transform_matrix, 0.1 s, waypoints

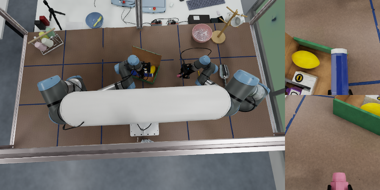R 398 -361 84, -8 49 -87, 99 16 0, 28. L 390 -15 173, -2 -25 -97, -100 10 0, 30. Camera -148 13 1628, 24 0 -97, -5 -100 -1
right matrix: -0.143 0.986 -0.081 0.398 0.857 0.164 0.489 -0.361 0.495 0.000 -0.869 0.084; gripper: 0.028
left matrix: -0.096 -0.995 -0.023 0.390 -0.962 0.099 -0.254 -0.015 0.255 -0.002 -0.967 0.173; gripper: 0.030

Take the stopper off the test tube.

right matrix: -0.150 0.985 -0.087 0.399 0.856 0.174 0.487 -0.382 0.494 -0.001 -0.869 0.023; gripper: 0.000
left matrix: -0.098 -0.995 -0.023 0.391 -0.962 0.101 -0.255 -0.015 0.256 -0.002 -0.967 0.173; gripper: 0.000
